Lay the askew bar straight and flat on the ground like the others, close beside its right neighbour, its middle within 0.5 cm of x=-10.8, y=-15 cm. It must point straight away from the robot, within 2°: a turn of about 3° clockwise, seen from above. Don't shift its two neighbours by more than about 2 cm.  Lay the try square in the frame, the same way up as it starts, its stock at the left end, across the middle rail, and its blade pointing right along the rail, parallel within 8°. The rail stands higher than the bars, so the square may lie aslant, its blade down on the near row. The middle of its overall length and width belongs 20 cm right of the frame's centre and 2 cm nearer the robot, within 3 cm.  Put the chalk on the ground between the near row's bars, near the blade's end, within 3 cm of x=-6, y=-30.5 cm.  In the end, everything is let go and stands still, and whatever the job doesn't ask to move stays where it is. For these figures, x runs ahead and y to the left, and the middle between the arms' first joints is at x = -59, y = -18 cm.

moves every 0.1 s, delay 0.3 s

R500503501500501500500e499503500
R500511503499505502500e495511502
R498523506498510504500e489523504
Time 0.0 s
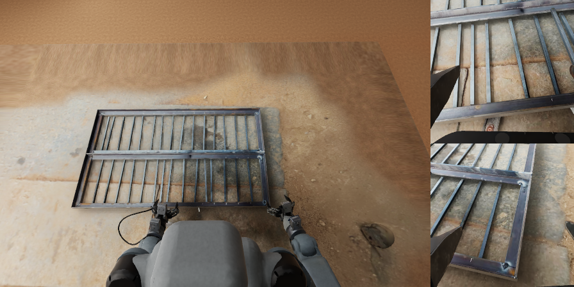C565 R578805316479556580596498526102e603715178 L434808312506558581599504490102e416732167

R492535508496513505500e483534508
R481545512495515507500e478543514
R466550516494515508500e474550522
R448553520492513508500e471553530
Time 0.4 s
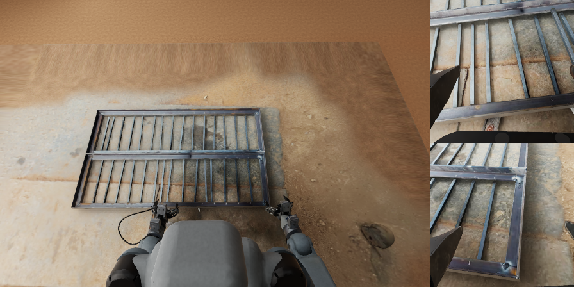C565 R577813318487558580599502514102e598723181 L434808312506558581599504490102e416732167

R429549526492510508500e468555540
R412541531492506507500e465554549
R399531534492501505500e464549557
R393517537493497503500e464543563
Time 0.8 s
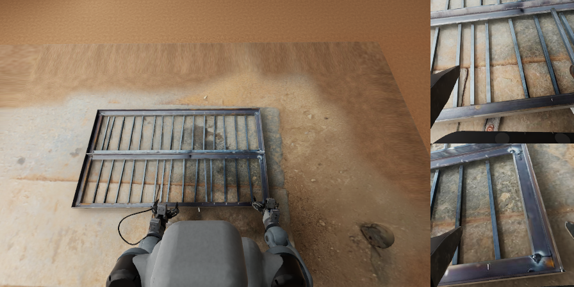C565 R560834325498566575599512492102e587742192 L434808312506558581599504490102e416732167

R394503537495494500500e464535566
R401491536498492496500e466526566
R412483532500490494500e469518563
R426478527501490493500e473511557
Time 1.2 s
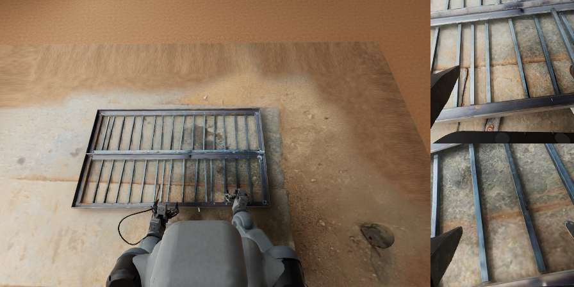C565 R524843335496574567598514490102e574758211 L434808312506558581599504490102e416732167

R444478522502492493500e478505547
R459481517503493494500e483502536
R476489510502496496500e490500522
R491496504e495500509
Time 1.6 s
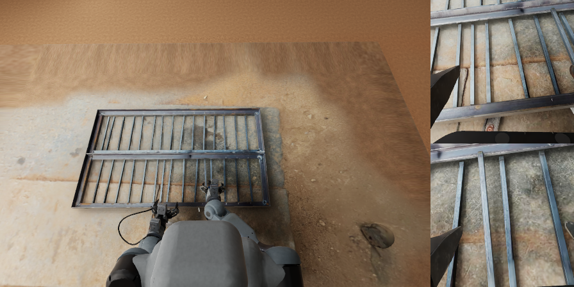C565 R491837346495575566600506501102e561766233 L434808312506558581599504490102e416732167

R497500501
hold
hold
hold
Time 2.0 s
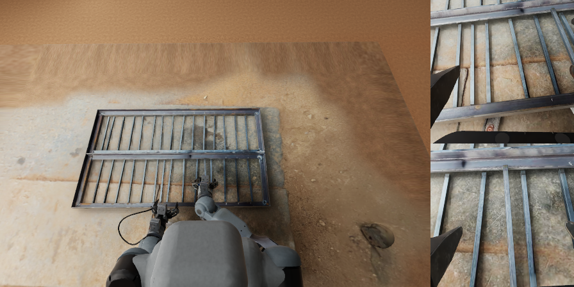C565 R483833349495573568600501506102e557766242 L434808312506558581599504490102e416732167

hold
R500508503499499499485
R500516506497499499485
R500524508496500500468
R500528510495500500476e501496527
R502530510495500499465e502495531
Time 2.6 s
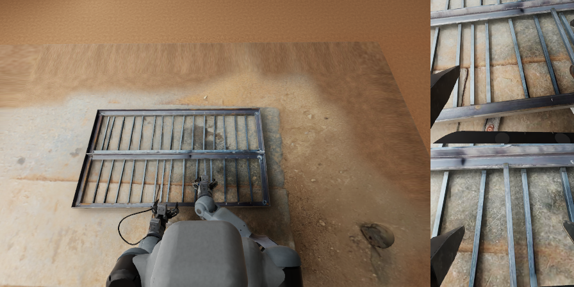C565 R482835350495574567600500507094e556766243 L434808312506558581599504490102e416732167

R504527513497500498476
R502519506497500499485
R500516504497500500478
R500516505497500500481e500495518
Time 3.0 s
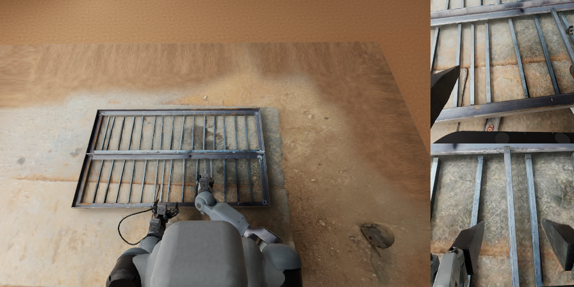C565 R482847354495579562600501507049e555765252 L434808312506558581599504490102e416732167

R501516505498500500488e502495520
R503512507
R503512503
R502510502
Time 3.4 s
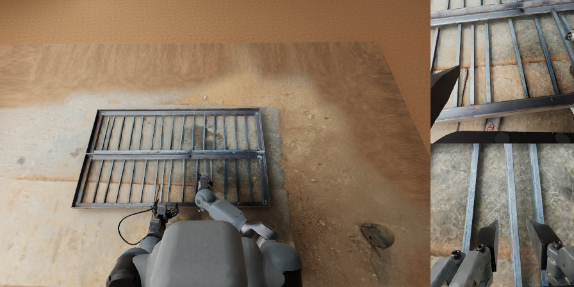C565 R481853356495581559600501507029e553764257 L434808312506558581599504490102e416732167

R499505501e501497510
R500505502e502496512
R502506503
R503508502
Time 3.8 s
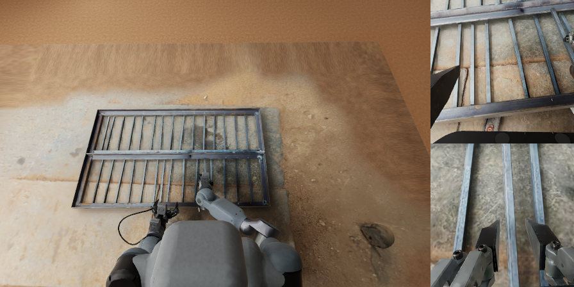C565 R482857357495581558600501507029e553763260 L434808312506558581599504490102e416732167

R500507501
R499503501500500500471
R499501500500500500471e502498506
R499500500500500500483e502498506
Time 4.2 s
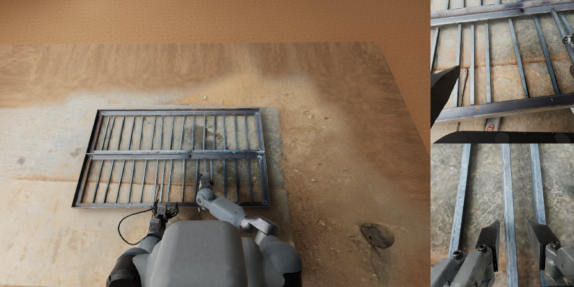C565 R482859358495581559600500507029e553762263 L434808312506558581599504490102e416732167

R501500501500500500490
R502500501500500500489
R502500501500500500489
hold
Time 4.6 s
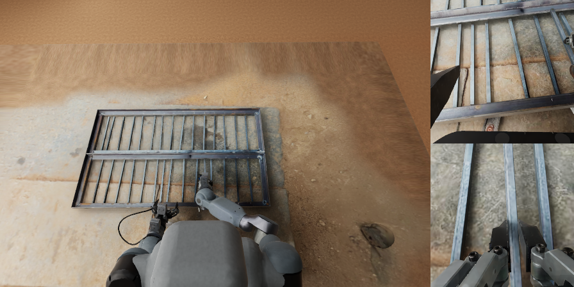C565 R481860357495581558600501507011e552762264 L434808312506558581599504490102e416732167

hold
hold
hold
hold
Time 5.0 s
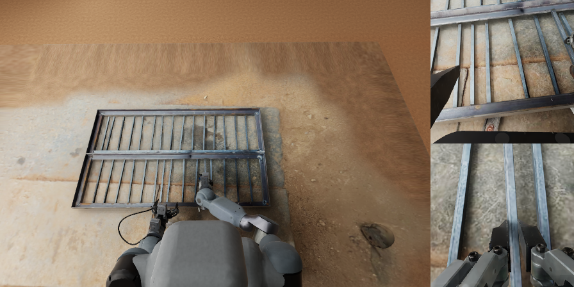C565 R482860357495581558600501507011e553762264 L434808312506558581599504490102e416732167

R502499498500501500490
R504500496500502500490
R505501496500503500490
R505503497499503500490 Le487498504
R504506498496503500490e500497509 Le484497505
R503509498493502500490e498495514
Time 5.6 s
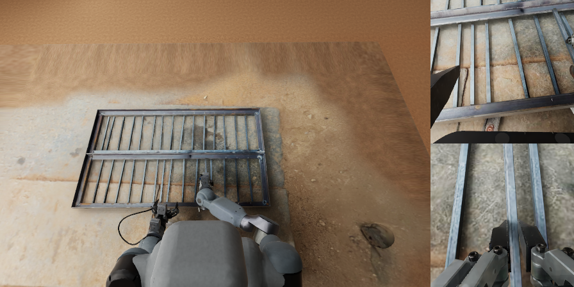C565 R483860357497581559600501505011e553762265 L434808312506558581599504490102e416731167

R501509499493500500490
R500509499494500500490
R500506501497500500490
R499503504 Le489498504
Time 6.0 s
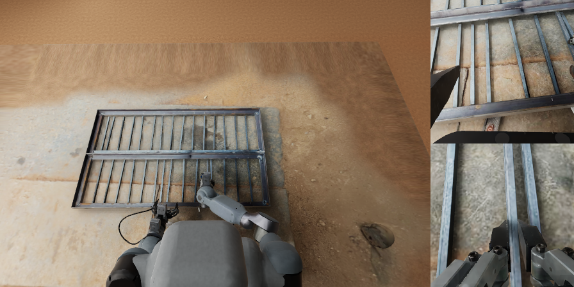C565 R485862357498585553600501502011e553761267 L434808312506558581599504490102e413731168

R499501505e499495511 Le490498503
R500501504e500495512
R502500502
R502501500
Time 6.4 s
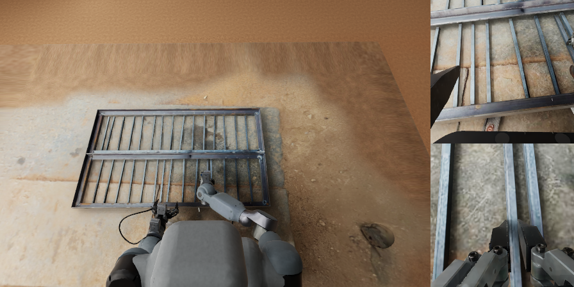C565 R484864358497586550600502502011e552760270 L434808312506558581599504490102e411731168

R501501499500500499514
R501501499500500499511
R500501499500501500509
hold
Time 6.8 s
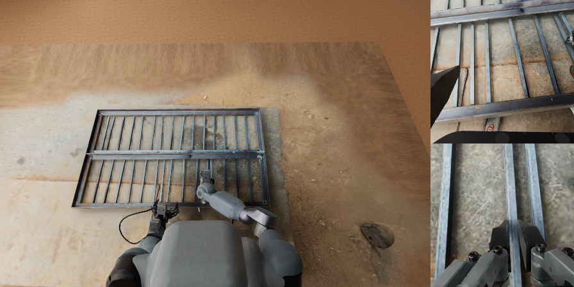C565 R485864359498586550600501502012e552759272 L434808312506558581599504490102e411730168

hold
hold
hold
R500490496 L496509495496501501494
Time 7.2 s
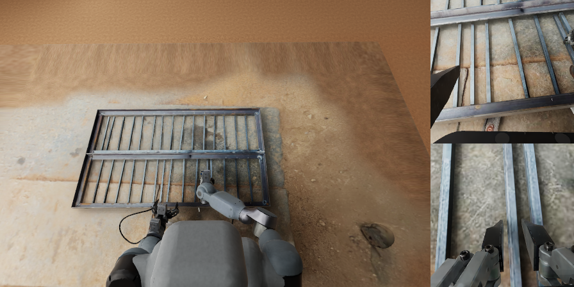C565 R485863359498586551600501502021e552759272 L434808312506558581599504490102e410730169

R500480494 L492517491492503502494
R497470491499499500500 L488522488490504502488
R495466489498498500500 L486523488490504502491
R493470492 L488519490492503502494
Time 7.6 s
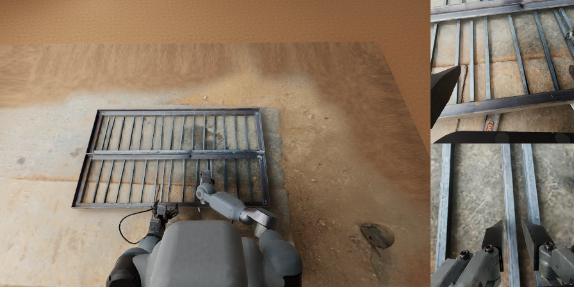C565 R485860357499586550600500501021e554759271 L434811310507563578599504488097e408730169

R493473488499499502500e514496502 L488519491492503502490
R494473480497498501500e515496502 L488523488490504502491
R494477485 L488518491492503503494
R491486480499498501500 L487520489491503503490
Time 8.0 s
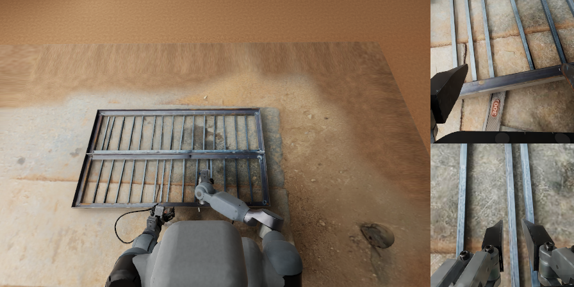C565 R484850353499588548600500503021e558759270 L430819306509571570598504483088e404730172

R492495469497498500500 L486526486488504502492e477499518
R491500463497498500500 L483529485487505503487e472499522
R491501463498498501500e506502492 L484529485488505503490
R493503463498498500505e506502492 L486530484487505502486
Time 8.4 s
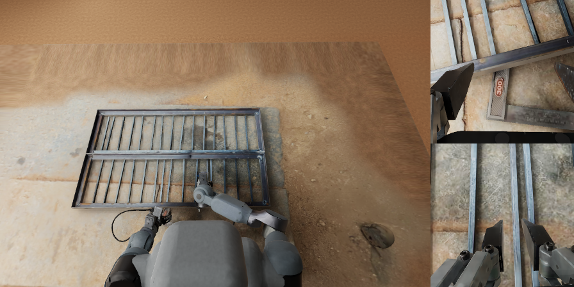C565 R482842343498589545600500505021e562759268 L425829300511582556597503477074e397731177

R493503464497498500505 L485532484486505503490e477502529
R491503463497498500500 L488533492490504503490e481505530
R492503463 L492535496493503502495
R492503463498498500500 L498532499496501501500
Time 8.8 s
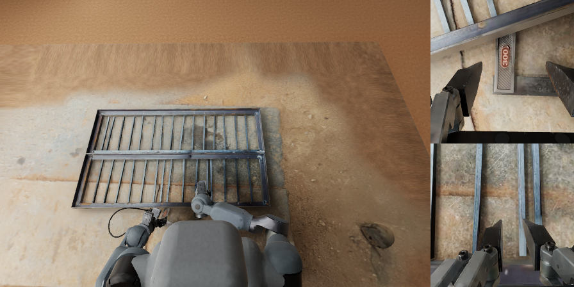C565 R479843329497591542600500507025e564760264 L420841294512591539595501469059e388732186

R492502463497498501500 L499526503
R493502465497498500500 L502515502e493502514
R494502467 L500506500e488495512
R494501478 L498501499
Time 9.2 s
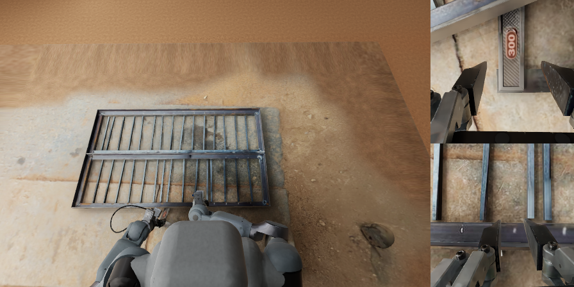C565 R476844314496592539600501509025e564762258 L418853294511594534594501467054e384735194

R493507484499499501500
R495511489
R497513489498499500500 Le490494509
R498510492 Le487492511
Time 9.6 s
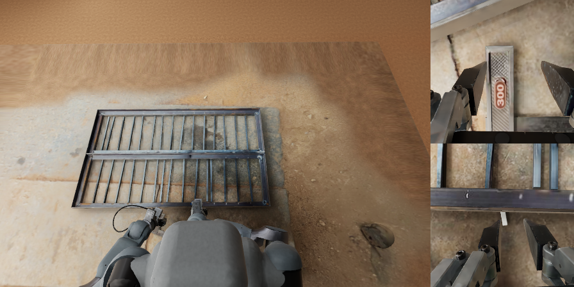C565 R474846305496593537599501510025e564763254 L418854294511594533594501467054e382734198

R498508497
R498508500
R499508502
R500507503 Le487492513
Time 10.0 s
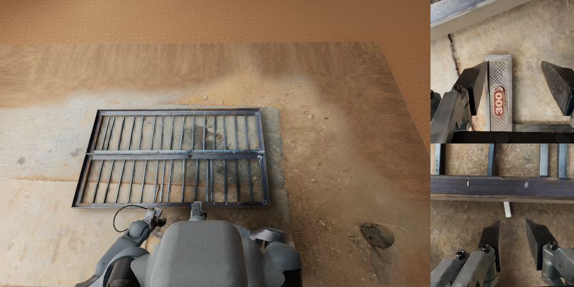C565 R474850302496594535599501511025e563763253 L418854294511594533594501466054e379733200

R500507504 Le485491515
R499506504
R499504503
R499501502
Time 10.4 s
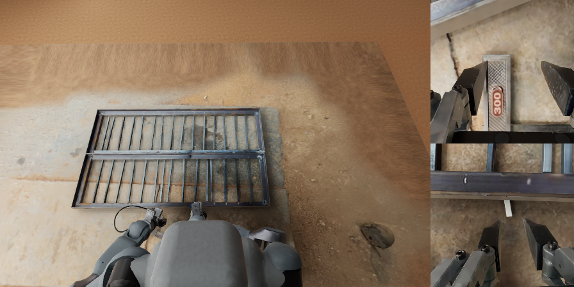C565 R474853303496594535599501511025e562764253 L418854294511594533594501467054e378732201

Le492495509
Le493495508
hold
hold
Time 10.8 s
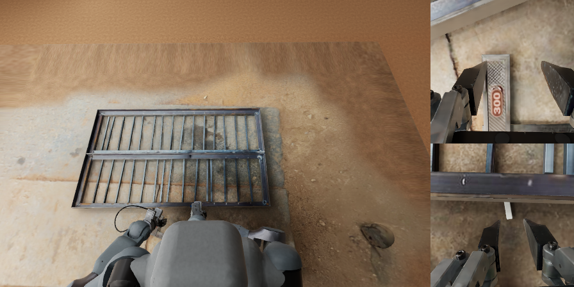C565 R474854303496594535599501511025e562764254 L418854294511594533594500467054e376731203

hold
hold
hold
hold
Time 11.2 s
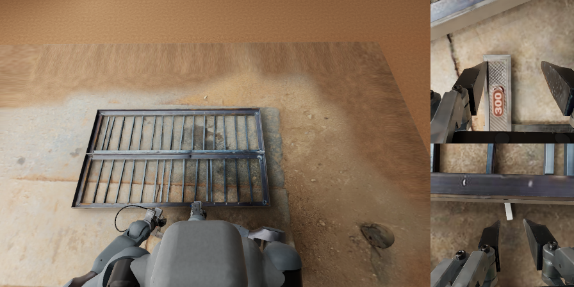C565 R473854303495594535599501511025e562764254 L418854294511594533594501467054e375730204

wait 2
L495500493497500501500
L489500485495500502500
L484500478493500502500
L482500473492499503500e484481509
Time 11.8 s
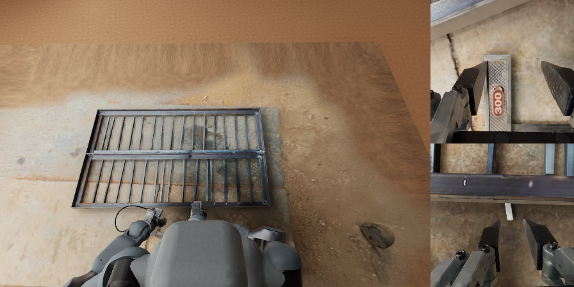C565 R473854304495594535599501511025e562764254 L418854293511594532594501467054e374729204

R500508502 L482503475492499503500e484483514
R499515505 L485507477492501503500
R501518506 L491514486495500502500
R501518506 L496518495
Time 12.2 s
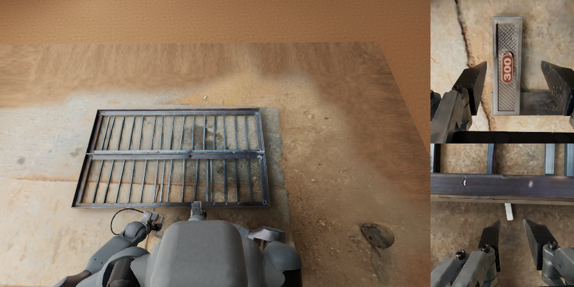C565 R473855304495593535599501511025e561764254 L411855285508597523595500468054e371725206

R501515505 L500516499e498504516
R501512504 L500513501e495500519
R501508503 L498508501
R501505502 L500506499
